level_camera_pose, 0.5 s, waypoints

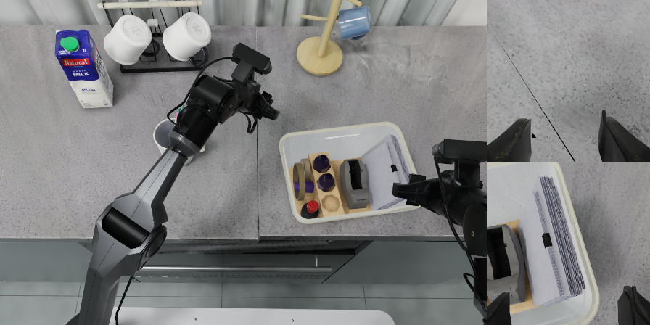R 334 627 267, 7 79 61, 100 -1 -10, 60. L 34 695 498, 37 75 56, 83 1 -56, 38. Camera 849, 1 90 44, 100 -1 0
R583657317507579561600499490060 L509674374537575556583501444038

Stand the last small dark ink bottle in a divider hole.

R583657317507579561600499490059 L489684389529573562591499458044
